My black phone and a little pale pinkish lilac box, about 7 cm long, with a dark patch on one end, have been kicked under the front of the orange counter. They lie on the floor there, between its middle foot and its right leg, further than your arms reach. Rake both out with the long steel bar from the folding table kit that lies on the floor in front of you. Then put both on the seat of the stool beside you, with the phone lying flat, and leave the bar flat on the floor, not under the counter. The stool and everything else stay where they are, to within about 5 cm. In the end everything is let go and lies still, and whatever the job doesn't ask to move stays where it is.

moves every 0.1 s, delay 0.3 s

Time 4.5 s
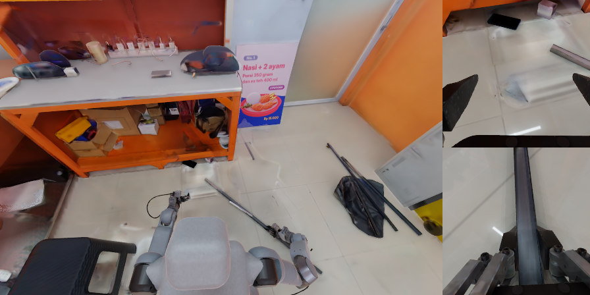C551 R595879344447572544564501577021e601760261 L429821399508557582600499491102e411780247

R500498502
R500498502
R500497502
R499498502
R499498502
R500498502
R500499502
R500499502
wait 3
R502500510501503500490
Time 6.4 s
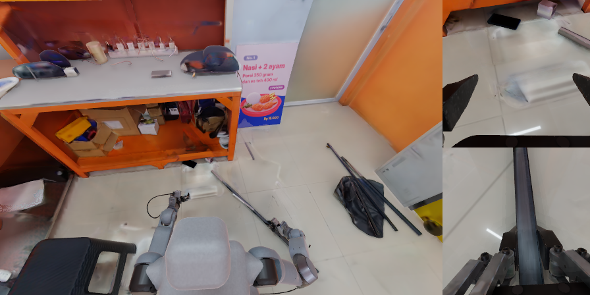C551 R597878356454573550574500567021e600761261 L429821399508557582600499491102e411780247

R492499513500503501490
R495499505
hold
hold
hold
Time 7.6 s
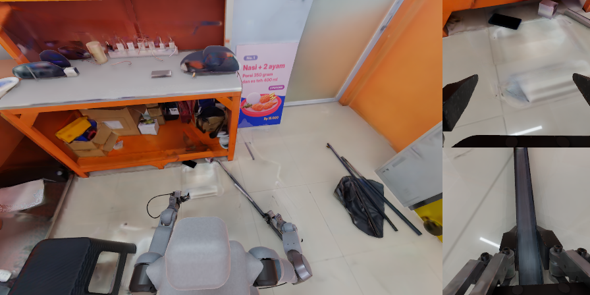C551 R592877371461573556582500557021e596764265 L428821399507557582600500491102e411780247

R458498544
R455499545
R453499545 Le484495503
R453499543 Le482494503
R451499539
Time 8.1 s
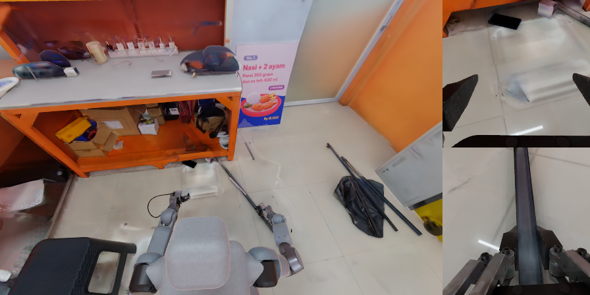C551 R577878388463574556584500555021e589769274 L429821399507557582600501491102e407779248

R448499536
R445499530500497500490
R442498526500495500490 Le486495503
R442499517500492500490 Le484494503
R443499510500490500490
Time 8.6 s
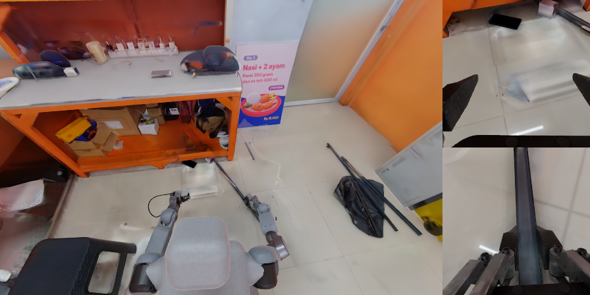C551 R553878407463574556583500555021e577773288 L429821399507557582600501491102e404778248

R454500499499489499490
R463500493499488499490
R473501486500488500490 Le485494504
R477501484500488500490 Le483493504
R483502481499488499490
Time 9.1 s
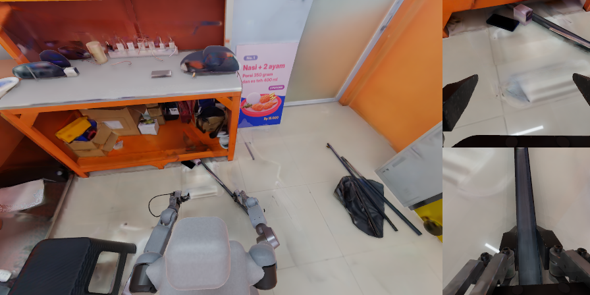C551 R528877413455574550575500566021e567773298 L429821399507557582600501491102e400777249

R486501481500488499490
R489500481500488500490
R490500479500488500490 Le485493504
R491500479500488499490 Le483492505
R492501479500488499490
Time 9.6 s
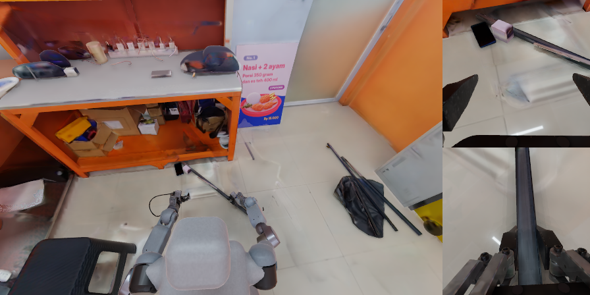C551 R519877405446574541561500580022e568772299 L429821399507557582600501491102e397775250

R492502477500488500490
R493502476499487500490
R496502477499488499490 Le486493505
R498501478500488499490 Le484492506
R500501476500488499490
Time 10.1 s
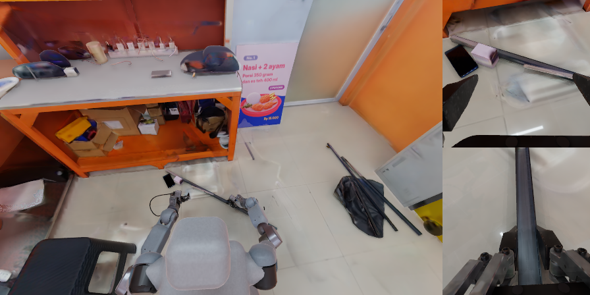C551 R515877395439574529543500590022e571771299 L429821399507557582600501491102e394774251

R500501474500488499490
R503501473500488499490 L496505493497506500500
R505502471499488500490 L492509487494512501500e458472506
R508503469499488500490 L483514481492518503500e445458510
R511503469499488499490 L482517477490522504500
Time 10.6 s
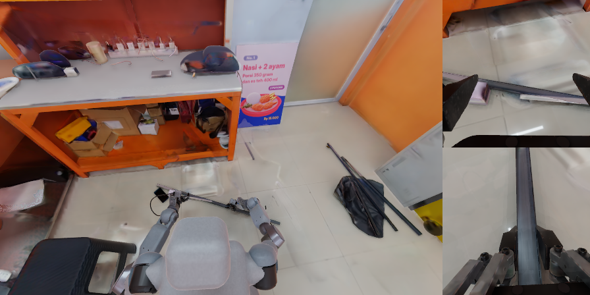C551 R515877385435574517525499597022e574770299 L429821398509557582599500489102e388770253

R515503468500489499490 L478520475489523505500
R516503467500488499490 L478519475490523506500
R516503467499489499490 L477520476491523507500
R515503470499490499490 L477520476491523508500e477465524
R513502477499493500490 L476519477492522509500e482471524
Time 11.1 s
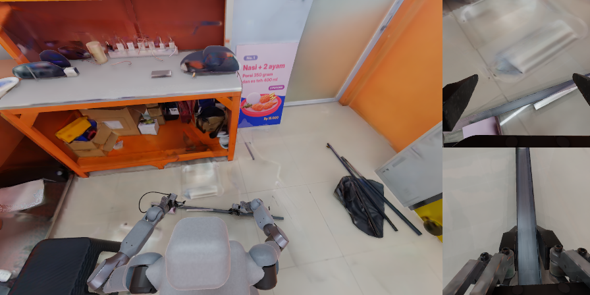C551 R521877373433574505506499600022e579768297 L424828387533570564589500454102e368753258

R511503480499495499490 L476518477492522509500
R506503488499497499490 L477518476493522509500
R502503492 L476517478494522510500
R500502500499503500490 L477518477495522510500
R499502507499508500490 L478517478495523510500
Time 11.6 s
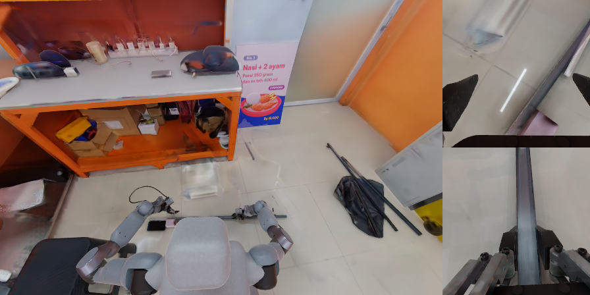C551 R527877363433574496494499600022e584767294 L417838374544583535561501421102e359740268

R499502513500513500490 L478517477496522511500
R498500518501516501490 L480515479498521510500
R499499516500513501490 L485512482499517508500
R500500511500510500490 L488510486499513506500
R499500506500506500490 L494504493499506502500
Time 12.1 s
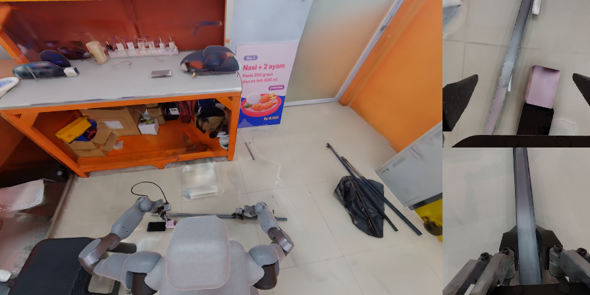C551 R527877366433574504506500600021e584768292 L407847361537592510523501403102e359737276

R498500501 L497501498
L497500500
L498500500
L498499500
L497499500
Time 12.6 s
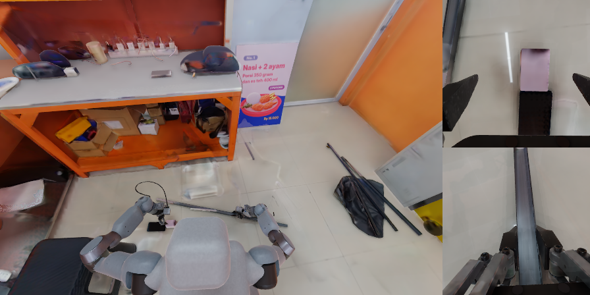C551 R527877370434574512518500598021e585769289 L404850357531595503507501400102e359737278

L498500501
L499500500
hold
hold
hold
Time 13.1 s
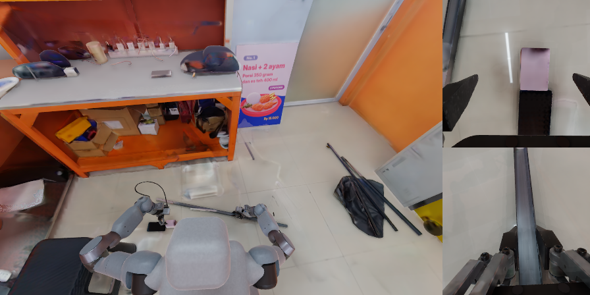C551 R527877370434574512519500598021e584769288 L403850357532595503508501400102e359737278

hold
R500504500500500502490
R500509500501500503490
R500508500500500502531 L500513495500502500500
R500504500499500500531 L501526490500504500500
R500503500499500499527 L501538485500504501500
R502503498499500499509 L500542484499503501500
R507487495 L499538488
R513471494 L498533493
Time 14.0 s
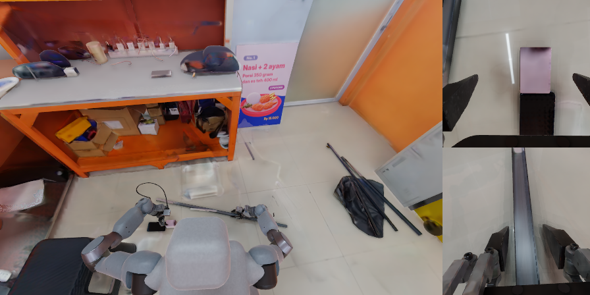C551 R526879371431571513519500598046e583769290 L404856356532595503504502400102e360739279

R516457495 L497528497
R514452496 L498527497
R512456495 L497517498
R511462495 L497507498
R505480495 L498502499500500500460
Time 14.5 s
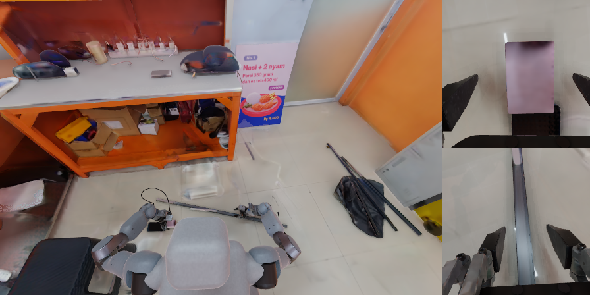C551 R532866370432572513520501598051e591765284 L405872352532595502502502400102e365746280

R501494497 L499501499500500500460
R499502497 L499501499500500500460
R500502497 L499501499500500500460
R500502497 L499501499500500500460
R500502497 L500500500500500500460
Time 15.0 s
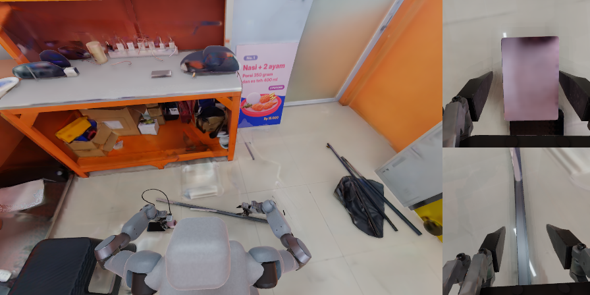C551 R535854369432572513519500598051e600760279 L404875352532595502502501400067e367748281

R500502498 L500500500500500500460
R500502498 L500500500500500500460
L500500500500500500460
L500489500
L500478500
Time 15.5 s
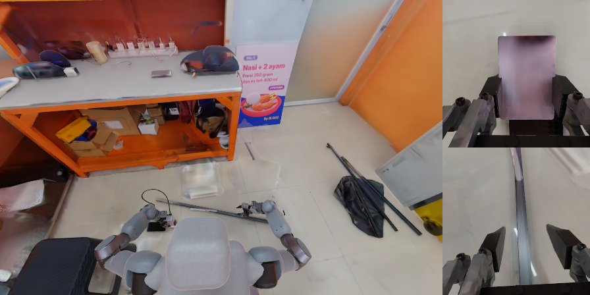C551 R535854369432572513519500598051e600760279 L404875352532595502502501400043e366747281

L502473501
L504474501
L504484501
L503493501
L504498501
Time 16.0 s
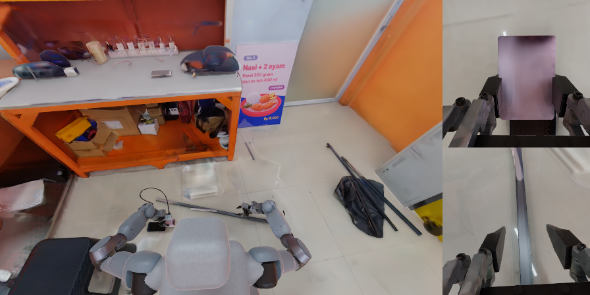C551 R535854368432572513519500598051e599760279 L403868352531595502502501400043e363744279

L503499501
L503499500
L503499500
L502499500
hold
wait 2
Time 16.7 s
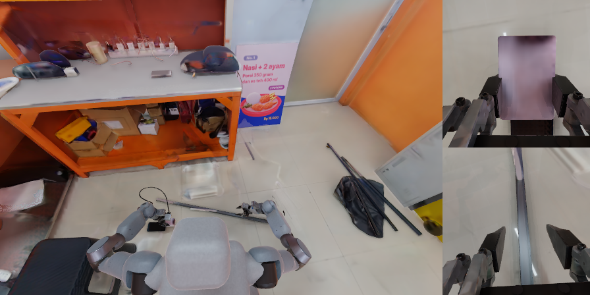C551 R535854368432572513519500598051e599760279 L404865352532595502502501400043e362742278

hold
L500482500
L499464500
L494445500
L490435499
L482433496501499500490
L477435494
L472437490501498501490
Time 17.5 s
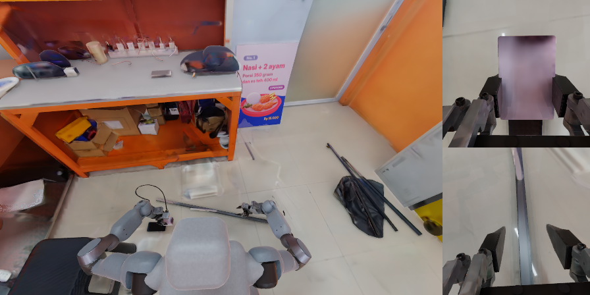C551 R535854368432572513519500598051e599760279 L402850350532595501503500400043e357733275

L472438490501497501490
L473438489501494501490
L475438488501492500490
L476437487501489501490
L478438486500487501490
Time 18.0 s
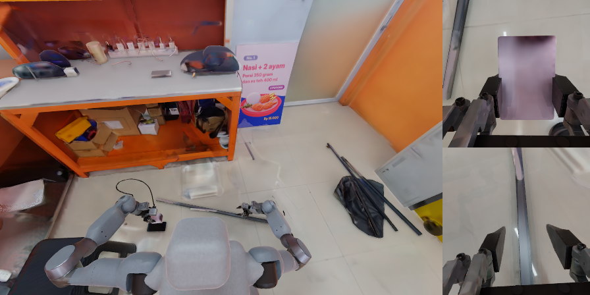C551 R535854368432572513519500598051e599760279 L389818345532595503508500400043e349708263

L481437486500484501490
L481436487501482501490e518435469
L481436486501482502490e523439467
L480436486500483502490
L479437485500482501490
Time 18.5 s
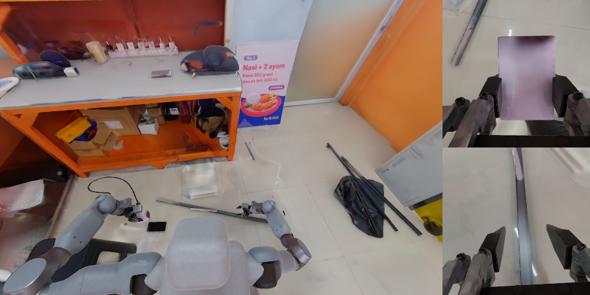C551 R535854368432572513519500598051e599760279 L379786338531594511533500405043e351679249

L475438484501480501490
L469442481501479501490
L464446478501479501490
L455451476501478501490
L450456474501478501490
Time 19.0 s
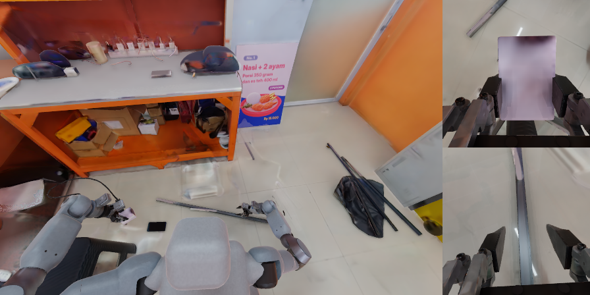C551 R535854368432572513519500598051e599760279 L368754330525595520562500422043e364655232

L445465471500478501490e528477487
L442470470500478501490e525477494
L437480467500478501490
L436486466500479501490
L435491465500480501490
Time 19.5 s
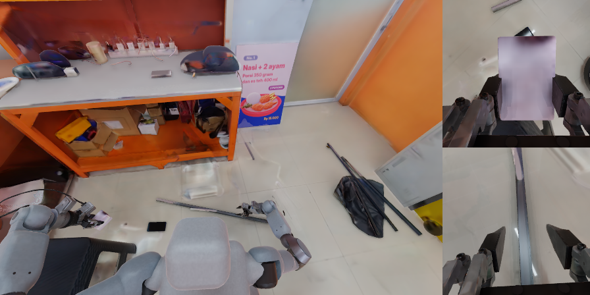C551 R535854368432572513519500598051e599760279 L347733317516595528586500450043e377645220

L435492466500481501490e499494509
L435494467500482501490e495495514
L435496465499482501490
L448496472500485501490
L459496478500488501490
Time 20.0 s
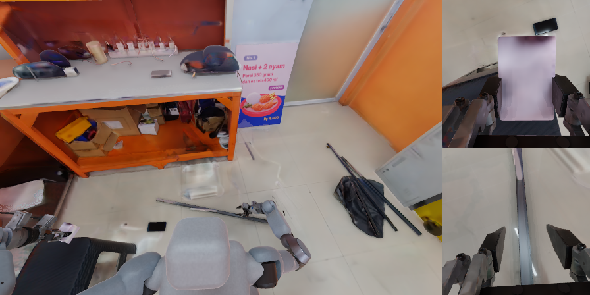C551 R535854368432572513519500598051e599760279 L317727301505595532598501481043e380642220

L478497489500494500490e496498509
L490499495e500496507
L498500498
L498499498
L498499499
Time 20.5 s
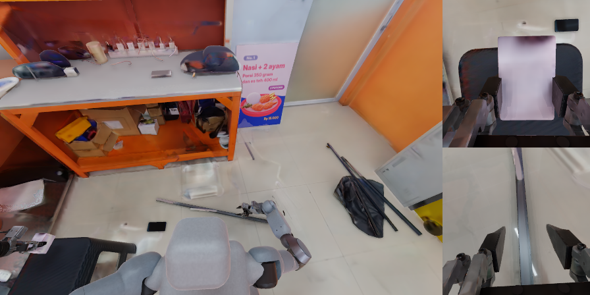C551 R535854368432572513519500598051e599760279 L298726291499595532600501500043e376643225

L498499499
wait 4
L489509492
L479519484
L470528476
L466530474
L469530477
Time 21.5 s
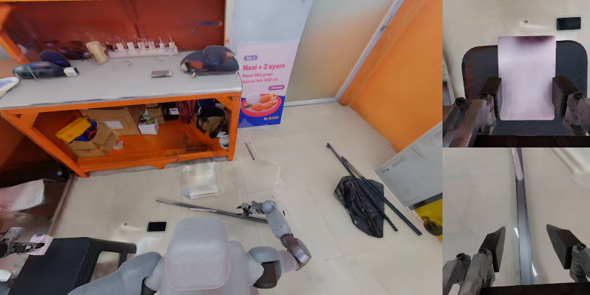C551 R535854368432572513519500598051e599760279 L295728289499595532600501500043e375644226

L476529482
L487528491
L495528496e494507503
L500521500e497502503
L502516499
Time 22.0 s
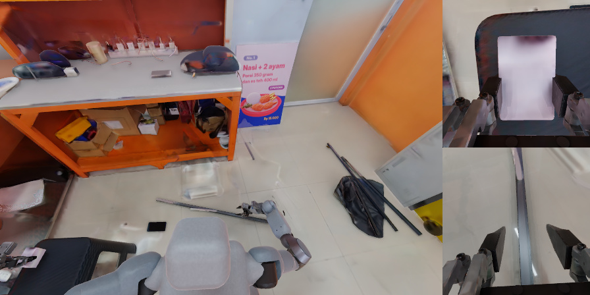C551 R535854368432572513519500598051e599760279 L282743279499595531600501500043e366654228

L502509501
L502504502
L501501502501500500540
L501501502501500500540
L502501502500500500540
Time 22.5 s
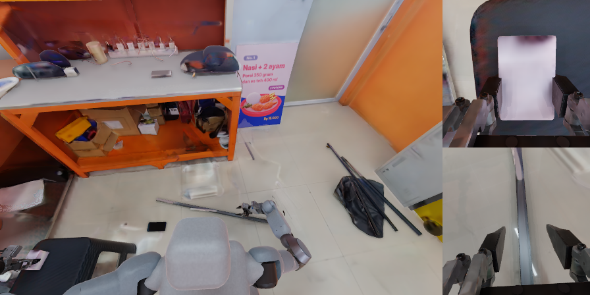C551 R535854368432572513519500598051e599760279 L281750278499595531600501500043e364656229

L502501502500500500535
L501500501500500500521
L500500500500500500512
hold
hold
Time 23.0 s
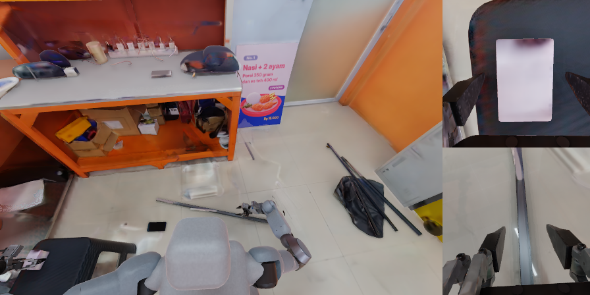C551 R535854368432572513519500598051e599760279 L281751279499595532600501500094e364656229

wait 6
L500483500
L500465500
L513453506500504501500
L529452512500507501500
L550473521499511500500
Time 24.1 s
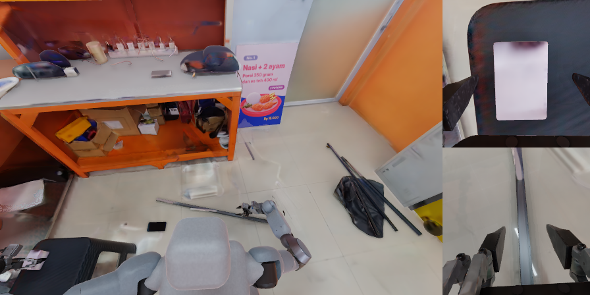C551 R535854368432572513519500598051e599760279 L282747279500595532600500500101e366654228

L562493525499514499500
L570505528499516498500
L569505527499515499500e527478493
L569505527499515500500e526480495
L570508526499516499500
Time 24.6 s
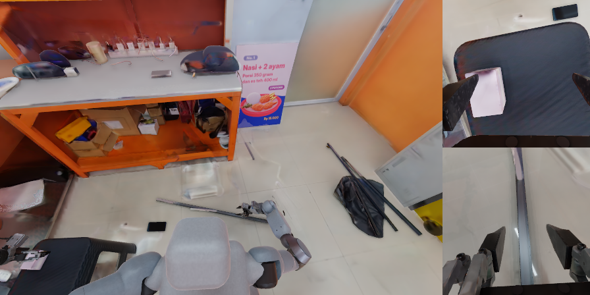C551 R535854368432572513519500598051e599760279 L301732286503595531599502485101e377642225

L569514528499517499500
L565518528499518500500
L562525528498519500500
L559531527498520500500
L554541527498521500500
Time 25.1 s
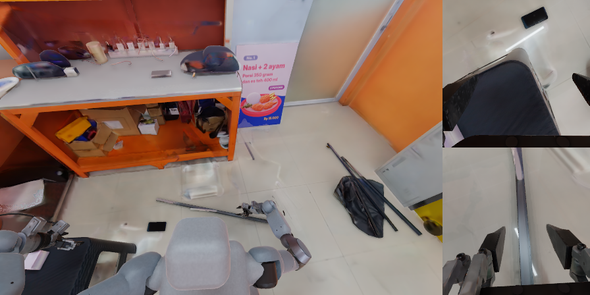C551 R535854368432572513519500598051e599760279 L332735300510595528592502460101e387635222

L550547526498522500500
L543553525498521500500
L537556523498521500500
L530559521498520500500
L526561520498520500500
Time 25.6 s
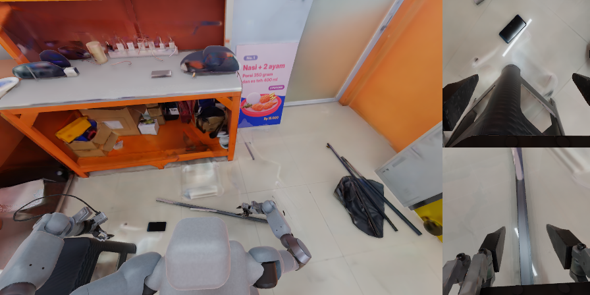C551 R535854368432572513519500598051e599760279 L357754313517596521572503431101e380638228

L523563520498519501500
L521562520499519501500
L519562520499518501500
L518562521499517501500
L515563522499515500500
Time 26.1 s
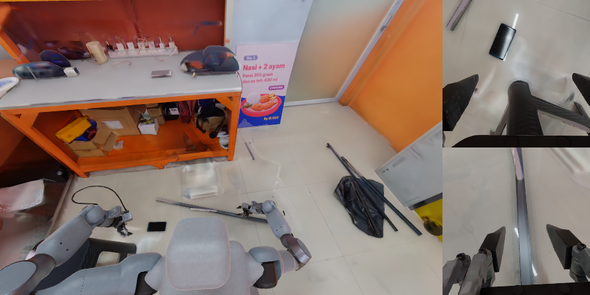C551 R535854368432572513519500598051e599760279 L370784324520597512543502410101e361655245

L512563522499513500500
L507564522500510500500
L506564523500509500500
L501565522500507500500
L499563525501504499500
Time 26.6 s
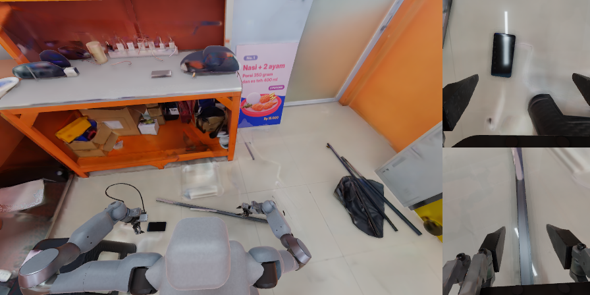C551 R535854368432572513519500598051e599760279 L377816335519598504515501401101e348692258

L492562523
L489563520499501500500
L488551515
L489538512
L492519507
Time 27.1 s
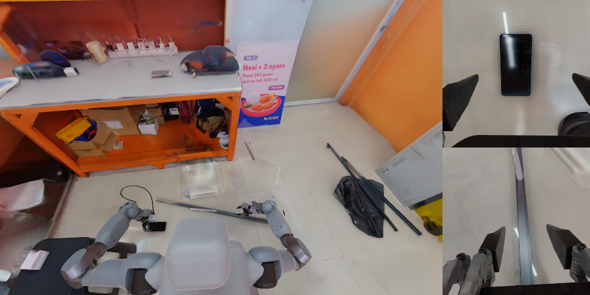C551 R535854368432572513519500598051e599760279 L377848345520598503504502400101e354730265

L496507502e505508500
Le502504497
hold
L501501498
L501501499
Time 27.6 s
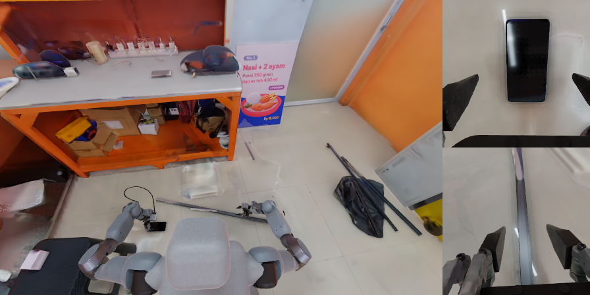C551 R535854368432572513519500598051e599760279 L374860350519598502504501400101e360741271

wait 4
L500514498
L499528496
L498536495
L496536496
L496530499
L497525500
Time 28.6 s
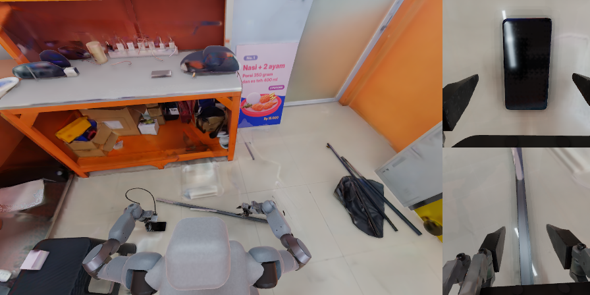C551 R535854368432572513519500598051e599760279 L375868349520598502503501400101e363745272

L498517502
L498511501
L498504502
L499501502
L500499503501501500460
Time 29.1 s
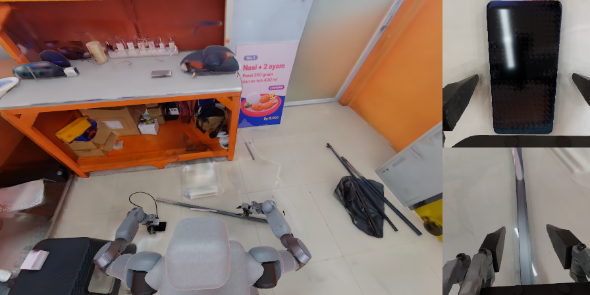C551 R535854368432572513519500598051e599760279 L374881347520598501504501400101e368752276

L500499503501501500460
L499498502500500500460
L500500500500500500460
L501501499500500500460
L501501499500500500460
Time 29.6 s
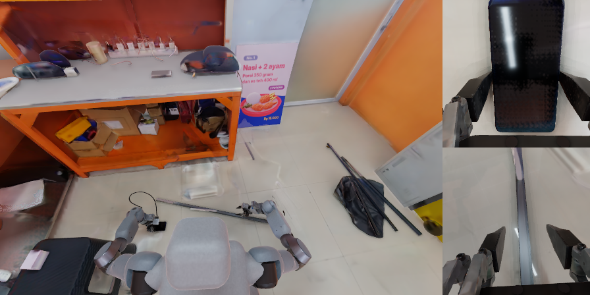C551 R535854368432572513519500598051e599760279 L373880348520598502503501400072e368752276

L501501499500500500460
L501490499
L500478499
L500473501
L501474504
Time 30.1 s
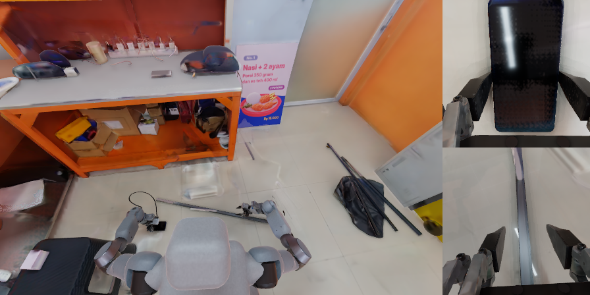C551 R535854368432572513519500598051e599760279 L373880348520598502503501400071e368751276

L503484502
L501493502
L500498501
L500498501
L500498501
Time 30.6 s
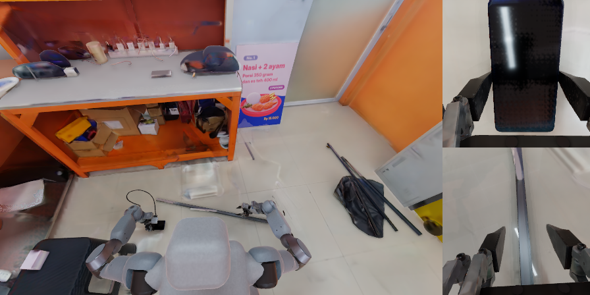C551 R535854368432572513519500598051e599760279 L374871348519598502503501400071e363746272

L500498501
L500499501
L500499501
hold
L500481501
L501464501
L507445501501503500490
L517437499501505500490
L527435496501508500490
L533436494501509500490
L524435489500504500490
